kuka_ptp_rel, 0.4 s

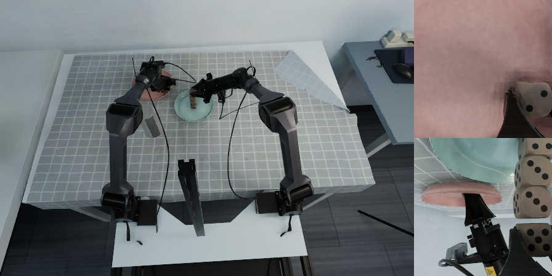R joints 18 132 -100 74 55 72, 456 40 104, 11 87 -48, -99 13 0, 25. L joints -11 136 -113 3 51 -17, 543 193 27, 33 -2 -94, 2 -100 3, 34. Camera -196 -7 937, 46 0 -89, -4 -100 -2

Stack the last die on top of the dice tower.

R: PTP_REL {A1 0.04, A2 0.16, A3 -0.06, A4 0.09, A5 -0.02, A6 -0.15}
R: GRIP(0.0)
L: PTP_REL {A1 0.16, A2 -0.12, A3 0.35, A4 -0.45, A5 -0.42, A6 0.43}
L: GRIP(0.0)
